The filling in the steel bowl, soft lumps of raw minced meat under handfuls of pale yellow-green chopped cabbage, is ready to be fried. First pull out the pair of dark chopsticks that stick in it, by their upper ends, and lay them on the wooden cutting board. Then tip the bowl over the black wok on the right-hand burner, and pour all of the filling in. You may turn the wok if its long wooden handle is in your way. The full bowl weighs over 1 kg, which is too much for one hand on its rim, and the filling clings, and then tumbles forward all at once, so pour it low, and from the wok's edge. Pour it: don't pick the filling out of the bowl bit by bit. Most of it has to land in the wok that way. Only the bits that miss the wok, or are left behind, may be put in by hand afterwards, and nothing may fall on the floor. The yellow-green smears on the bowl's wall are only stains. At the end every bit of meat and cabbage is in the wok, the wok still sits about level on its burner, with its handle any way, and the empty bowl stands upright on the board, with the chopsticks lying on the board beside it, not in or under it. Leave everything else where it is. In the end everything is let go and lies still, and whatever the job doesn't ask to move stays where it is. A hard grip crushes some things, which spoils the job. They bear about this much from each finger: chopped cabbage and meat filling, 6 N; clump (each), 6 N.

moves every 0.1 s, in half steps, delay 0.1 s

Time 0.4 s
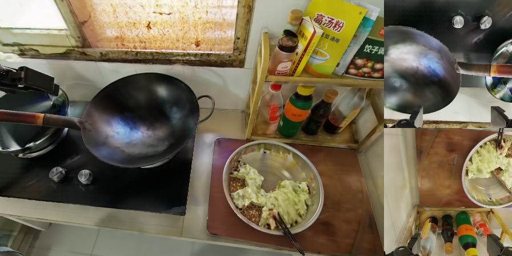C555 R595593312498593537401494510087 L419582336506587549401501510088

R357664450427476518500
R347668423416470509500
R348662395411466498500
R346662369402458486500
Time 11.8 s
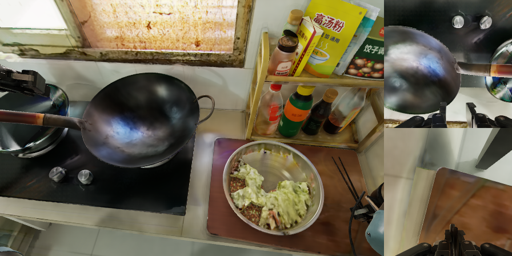C555 R609669292513599503401513489010 L419582336506587549401501510030

R498532500498500500490
R498528500
R498526500
R498524500
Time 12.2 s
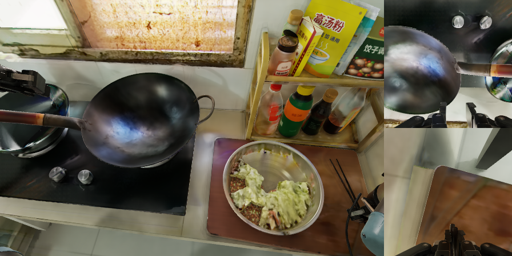C555 R609672292513599503401513489010 L419582336506587549401501510030

R498522500
R498520500
R498518500
R498516500
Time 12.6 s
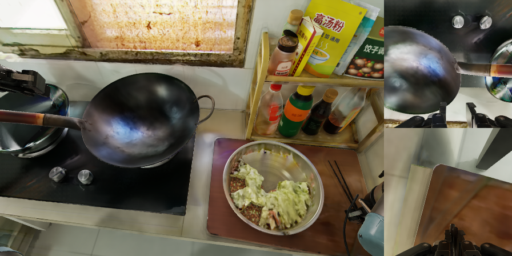C555 R609675292513599502401513489010 L419582336506587549401501510030

R498514500
R498512500
R498512500
R498510500
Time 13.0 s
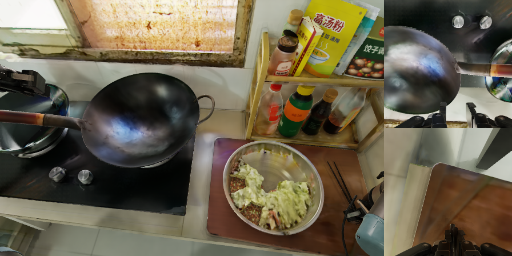C555 R609677292513599502401513489010 L419582336506587549401501510030

R498510500
R498510500
R498510500
R498510500
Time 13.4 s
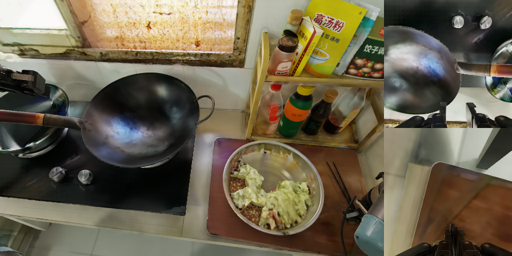C555 R609678293513599502401513489010 L419582336506587549401501510030

R498510500
R496510500498500500490
R496508500
R496508500
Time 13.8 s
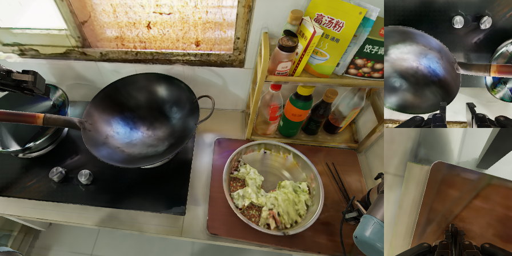C555 R609679293513599502401513489010 L419582336506587549401501510030

R498508500
R498506500
R498504500
hold
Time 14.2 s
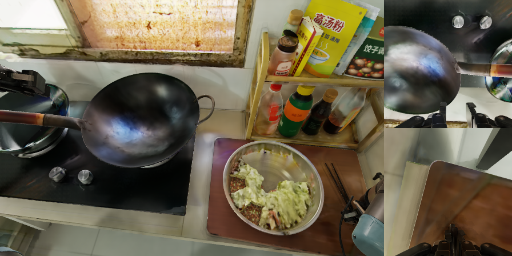C555 R609679293513599502401513489010 L419582336506587549401501510030

hold
hold
R500500500500500500519
R500500500500500500519
